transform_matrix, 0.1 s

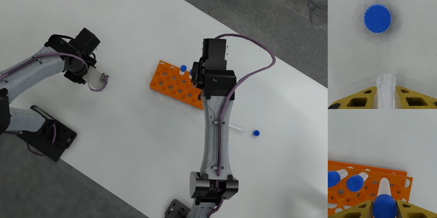R 441 -61 158, 29 10 -95, 35 -94 1, 20. L 235 299 35, -4 1 -100, -100 -3 4, 15. Camera 211 -50 971, 8 5 -100, 55 -84 0
right matrix: 0.891 0.347 0.293 0.441 0.332 -0.938 0.100 -0.061 0.310 0.008 -0.951 0.158; gripper: 0.020
left matrix: 0.027 -0.999 -0.041 0.235 -1.000 -0.027 0.005 0.299 -0.006 0.041 -0.999 0.035; gripper: 0.015

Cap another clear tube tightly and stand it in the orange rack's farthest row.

right matrix: 0.891 0.347 0.294 0.441 0.332 -0.938 0.101 -0.061 0.311 0.008 -0.950 0.158; gripper: 0.008
left matrix: 0.027 -0.999 -0.017 0.238 -1.000 -0.027 0.006 0.298 -0.007 0.017 -1.000 0.044; gripper: 0.004
